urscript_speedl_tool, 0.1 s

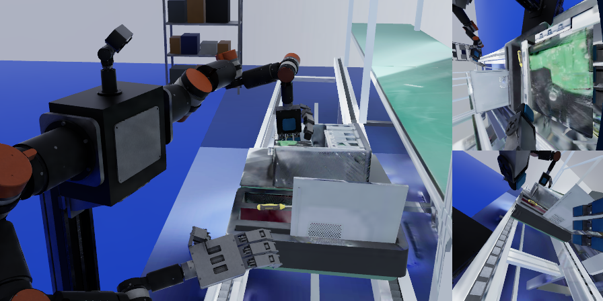R 4 712 1184, 0 62 79, -97 -20 16, 122, tips -101 -39 148, -152 -185 137, -123 -202 134, -93 -219 133. L 303 669 1909, 3 35 -93, -41 86 31, 54, tips -101 60 138, -108 130 141, -80 143 138, -51 155 133. Base. Head 26 43. Camera 935, 0 34 94, 100 0 0

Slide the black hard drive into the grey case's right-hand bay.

speedl(in_tool([0.000, 0.000, 0.000, 0.00, 0.00, 0.00]), a=5) # right
rq_move(30) # right
set_thumb([0.000, 0.000, 0.000]) # right
set_index([0.000, 0.000, 0.000]) # right
set_middle([0.000, 0.000, 0.000]) # right
set_ring([0.000, 0.000, 0.000]) # right
speedl(in_tool([0.008, 0.005, -0.003, 0.00, 0.00, 0.00]), a=5) # left
rq_move(161) # left
set_thumb([0.000, 0.000, 0.000]) # left
set_index([0.000, 0.000, 0.000]) # left
set_middle([0.000, 0.000, 0.000]) # left
set_ring([0.000, 0.000, 0.000]) # left
set_base([0.000, 0.000, 0.00])
set_head([0.00, 0.00])
